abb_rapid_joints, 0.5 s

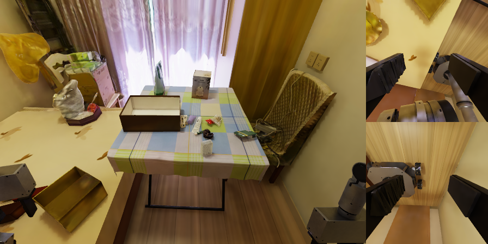R joints 136 -70 -54 -107 13 149 -8, 440 -445 -1, -30 1 -95, 1 -100 -2, 72. L joints 23 65 -103 -108 -41 156 -51, 510 505 97, -19 0 -98, 26 -96 -5, 72. Base. Head 0 37. Camera 291 -1 610, 80 0 -60, 0 -100 1
T_ROB_R: MoveAbsJ [135.7,-69.9,-53.6,-106.6,13.3,148.5,-7.7], vmax, fine, tool0;
T_ROB_R: g_MoveTo 71.9;
T_ROB_L: MoveAbsJ [22.8,65.2,-102.9,-108.2,-41.4,156.0,-50.9], vmax, fine, tool0;
T_ROB_L: g_MoveTo 72.0;
Set_base [0.0,0.0,0.0];
Set_head [0.0,36.5];

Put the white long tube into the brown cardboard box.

T_ROB_R: MoveAbsJ [135.7,-69.9,-53.6,-106.6,13.4,148.5,-7.7], vmax, fine, tool0;
T_ROB_L: MoveAbsJ [8.2,48.7,-97.6,-92.2,-45.5,149.0,-55.2], vmax, fine, tool0;
